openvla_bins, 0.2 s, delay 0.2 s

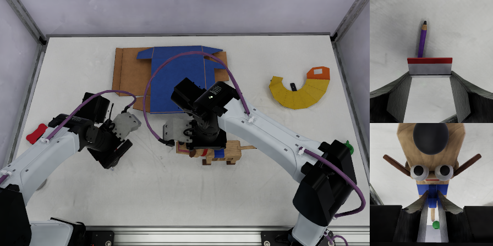R 84 63 779, -6 43 90, -3 -90 43, 12. L -226 99 853, 24 26 94, 67 66 -35, 55. Camera 869, -1 -42 -91

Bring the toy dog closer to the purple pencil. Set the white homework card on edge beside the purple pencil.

110 138 126 127 140 152 0 117 122 132 147 145 113 129
